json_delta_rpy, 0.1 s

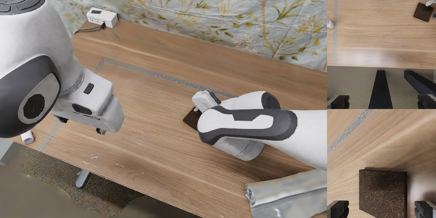R 592 -3 43, 18 51 -84, -29 -79 -54, 75. L 326 246 320, -2 -1 -100, 1 -100 1, 78. Camera 146 -5 773, 51 18 -84, 33 -94 0

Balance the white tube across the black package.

{"right": {"position": {"x": 0.0, "y": 0.3, "z": 5.6}, "grip": 1.00}, "left": {"position": {"x": 2.2, "y": 3.7, "z": -1.0}, "rotation": {"roll": -0.6, "pitch": 0.5, "yaw": 1.0}, "grip": 0.78}}
